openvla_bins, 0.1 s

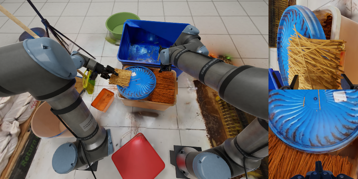R 192 -133 803, -34 55 76, -19 -84 52, 0. L -145 -96 853, 82 40 41, -55 36 75, 74. Camera 1015, -3 -45 -89

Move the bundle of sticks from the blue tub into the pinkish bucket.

128 128 128 128 128 128 0 129 128 128 128 128 128 213
